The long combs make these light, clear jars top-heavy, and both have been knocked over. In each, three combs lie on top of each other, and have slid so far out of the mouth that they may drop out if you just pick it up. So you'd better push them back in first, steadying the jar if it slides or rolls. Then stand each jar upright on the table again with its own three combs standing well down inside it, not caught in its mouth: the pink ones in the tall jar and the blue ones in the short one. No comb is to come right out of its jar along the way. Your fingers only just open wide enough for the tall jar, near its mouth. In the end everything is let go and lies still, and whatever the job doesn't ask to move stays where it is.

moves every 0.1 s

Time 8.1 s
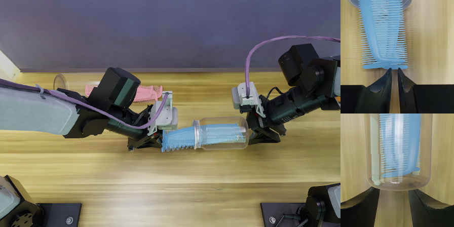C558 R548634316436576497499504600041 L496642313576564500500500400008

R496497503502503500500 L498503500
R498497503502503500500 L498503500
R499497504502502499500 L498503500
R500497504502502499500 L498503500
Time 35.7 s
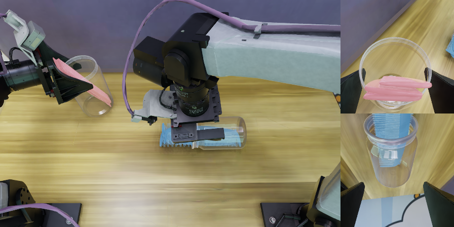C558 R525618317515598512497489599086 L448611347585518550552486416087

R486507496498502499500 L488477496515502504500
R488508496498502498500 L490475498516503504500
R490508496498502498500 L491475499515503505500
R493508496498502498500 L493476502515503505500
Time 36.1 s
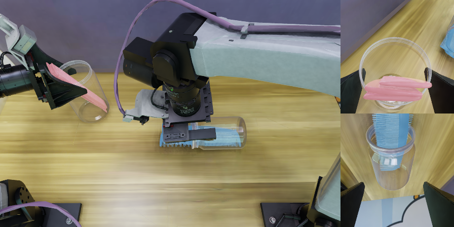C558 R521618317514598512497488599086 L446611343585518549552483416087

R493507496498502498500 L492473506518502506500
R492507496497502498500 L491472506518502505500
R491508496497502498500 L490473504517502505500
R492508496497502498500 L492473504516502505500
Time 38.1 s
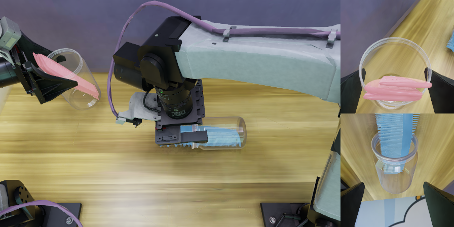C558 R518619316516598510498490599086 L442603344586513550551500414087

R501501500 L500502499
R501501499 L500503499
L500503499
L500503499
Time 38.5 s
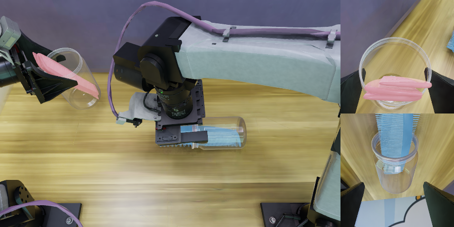C558 R518620316516598510498490600086 L442603344585513550551500414087

L500503499
L500503499
L500503499
R500512504 L500503499
R500524507 L500503499
R500521506 L501502499
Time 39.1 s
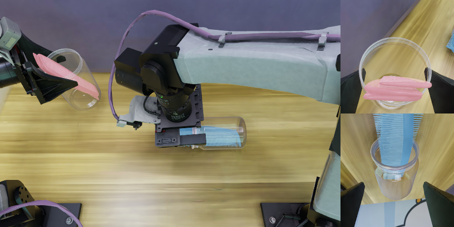C558 R518624316516598510498490600086 L442603344585513550551500414087

R504521505
R503519507
R504520507
R504515506
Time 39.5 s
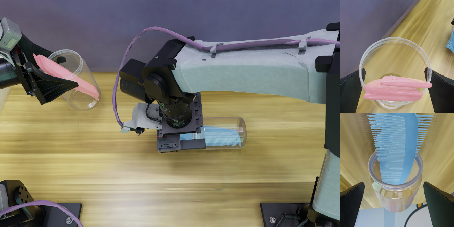C558 R518631316516598510498490600086 L442603344585514550551499414087

R504513506
R503511506
R503511506
R503510505
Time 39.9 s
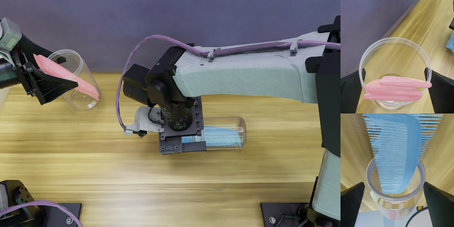C558 R519634317516598510498491600086 L442603344585514550551499414087

R502508505
R502508506
R502509506
R503507506
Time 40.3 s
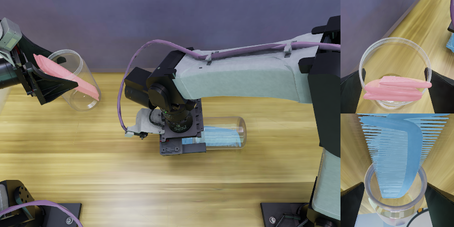C558 R519637317516598509498491600086 L442603344585514550551499414087

R503504505
R501502505
R500501505
R500501505
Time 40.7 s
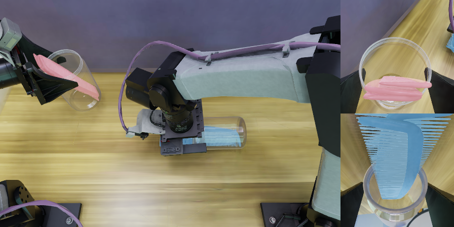C558 R520637317517598509498491600086 L442603344585514550551499414087

R501501504
R500501503
hold
hold
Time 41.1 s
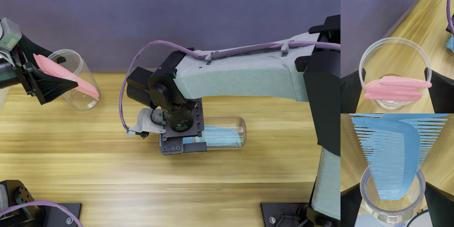C558 R520638318516598509498491600086 L442603344585514550551499414087

hold
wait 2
R500499500500501500460
R500499500500501500460
R500499500500501500460
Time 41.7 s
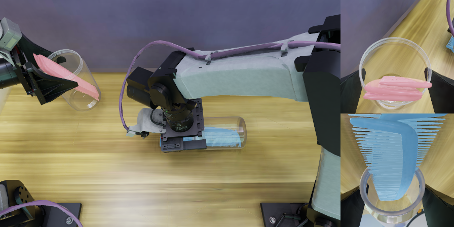C558 R520638318517598509498491600074 L442603344585514550551499414087

R499499500500500500460
R499499500500500500460
R500491501500501504490
R500482502501502509490
R501473504502502516490
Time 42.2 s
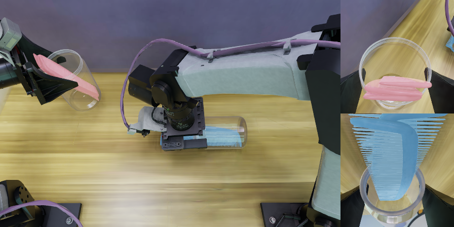C558 R520637319514599509500491600074 L442603344585514550551499414087

R500465504503502523490
R499463504504502527490
R499466503504501527490
R501473500502500526490
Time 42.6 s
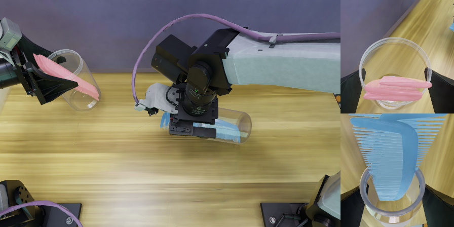C558 R521628322488598514509487599074 L442603344585514550551499414087

R500476499502500525490
R499477498502499526490
R498476498502499527490
R499477497502499527490
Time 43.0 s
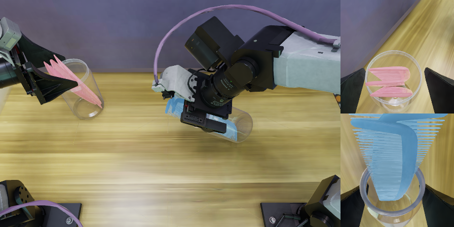C558 R522622324464591519516486598074 L442603344585514551551500414087

R498478497502499527490
R497480496502499527490
R496481496502498527490
R496483495502498528490
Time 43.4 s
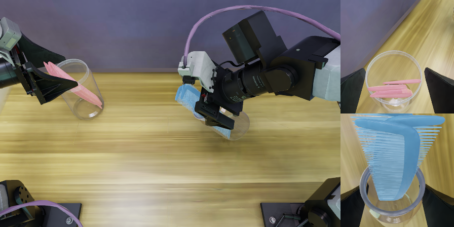C558 R523619326442577525524487596074 L442603344585514551551500414087

R496484495502498528490
R496485493501498528490
R495486493500498528490
R495487492500498528490
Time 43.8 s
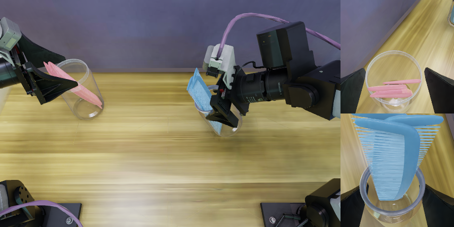C558 R524616329424557531530488595074 L442603344585514551551500414087

R496489490499497528490
R497492489499497528490
R497495489498497528490
R497499487497497526490
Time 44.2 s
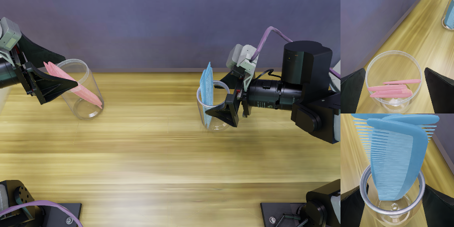C558 R524614332412529537535489593074 L442603344585514551551500414087

R497504485494496522490
R497508484490496514490
R498506486490496511490
R498500491495497511490
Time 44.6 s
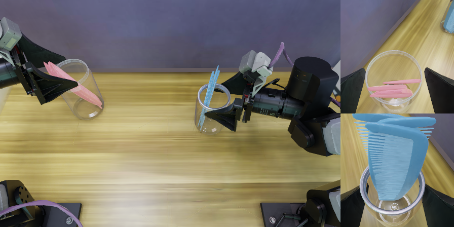C558 R524616331408515536536496593074 L442603344585514550551500414087

R498504491495497508490
R498508490494497505490
R498505491496498503490
R499505492496498501490
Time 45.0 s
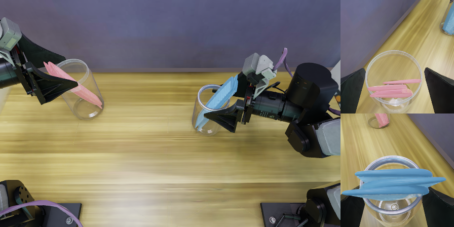C558 R524617331407511535535499594074 L442603344585514550551500414087

R500507492496498501490
R500506492496498501490
R500506492496499500490
R500506492496499500490
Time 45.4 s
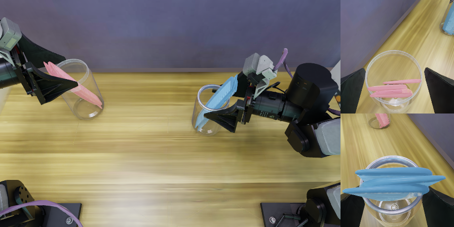C558 R524617331407510534535499594074 L442603344585514550551500414087

R500506492496499500490
R500506492496499500490
R500506492496499500490
R500506493496499500490
R499506494496499500490
R499505495497499500490
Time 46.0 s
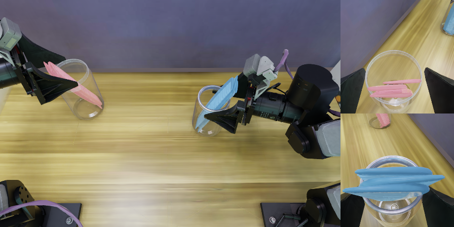C558 R524617330407510534535500594074 L442603344585514550551499414087

R499505495497499500490
R499505496497499500490
R499505496497499500490
R500505496
R500505497497499500490
R499505496497499500490
R499505497497499500490
R499505497497500500490
R500505497497500500490
R500505498497500500490
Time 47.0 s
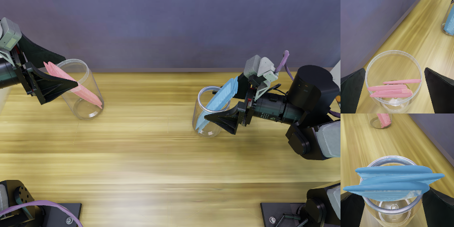C558 R524617330406510534534499594074 L442603344585514550551499414087

R500505498497500500490
R500505498497500499490
R500505498497500499490
R500503499
R500503499
R500503499
R500503499
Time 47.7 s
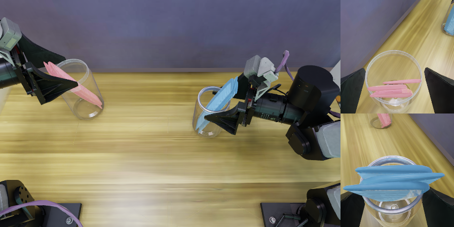C558 R524617329406510534534500594074 L442603344585514550551499414087

R500503500
R500503500
R500503500
R500503500
R500503500
R500503500
R500503500498500500514 L499496500
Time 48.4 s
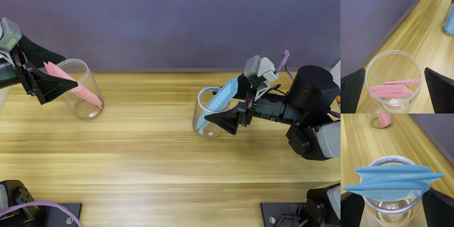C558 R524617329406510534534500594075 L442603344585514550551499414087

R500503500498500500514 L499492500
R504503498498500500512 L498484501
R507486504508500501500 L496475504503500502500
R515481501510500502500 L491464503506500503500
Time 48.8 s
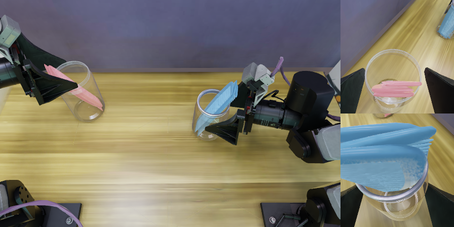C558 R526623326407516533535512593086 L443602342586516549551489415087

R523480498511500502500 L487456502509499504500
R527475495512499501500 L485454502513496505500
R526472494514497501500 L486458502513494505500
R523468496518496500500 L488465500509493503500
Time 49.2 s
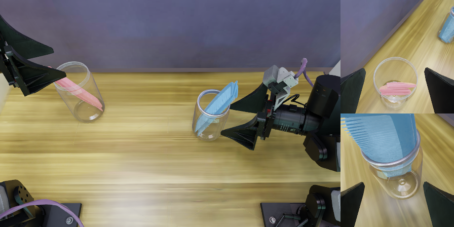C558 R535621321408516535537518591086 L440592341584515553554495416087

R514474500518496500500 L491475501505494502500
R511473503519496499500 L491480502504494502500
R511475504517497499500 L491481503504493502500
R513473505517498499500 L490480503504492502500
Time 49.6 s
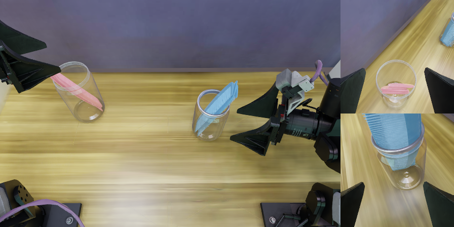C558 R539620318407515533536519591086 L438588341582514556557497418087

R511471508519498498500 L491483502502493502500
R510470511520497498500 L492487502501493502500
R508470514521498497500 L492490504502494502500
R508470514520498497500 L492488503503494502500
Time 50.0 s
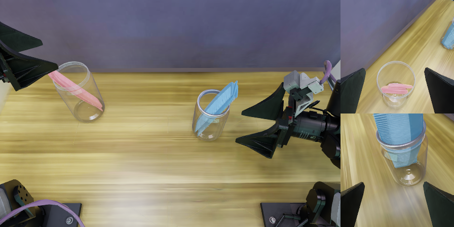C558 R541619316406514532535520592086 L438585340580514559560496420087

R509471513519498497500 L491488503503494502500
R511470514520499497500 L491488502502493502500
R509471515522499496500 L492489503502494503500
R507473515522499496500 L493491503503495503500
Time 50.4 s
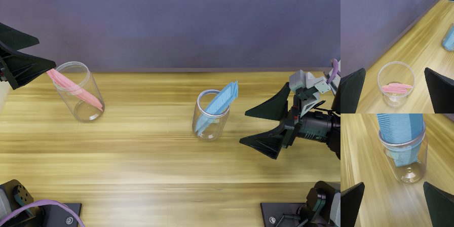C558 R543618315406513532534519592086 L437584340578514561562496422087

R505474515520499496500 L493492504503496503500
R505476515518499497500 L493491504503496503500
R505476515517499497500 L493491504503496503500
R505476515517499497500 L493491504503496503500
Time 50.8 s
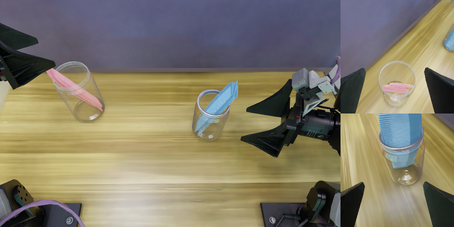C558 R543615317406512533534512593086 L437584340577514562563496422087

R504481512514500497500 L495492503503497502500
R502490506508500498500 L497494502502498502500
R501495504504500499500 L498497501
R501497503 L499498501
